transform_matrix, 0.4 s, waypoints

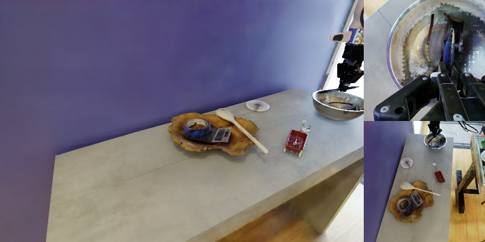R 443 -146 124, -5 -1 -100, -77 64 3, 11. Camera 136 757 436, 74 -41 -54, -50 -87 -2
matrix: -0.641 -0.766 -0.046 0.443 -0.767 0.642 -0.009 -0.146 0.036 0.029 -0.999 0.124; gripper: 0.011

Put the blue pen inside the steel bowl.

matrix: -0.666 -0.746 -0.009 0.440 -0.746 0.666 0.001 -0.182 0.006 0.007 -1.000 0.096; gripper: 0.000
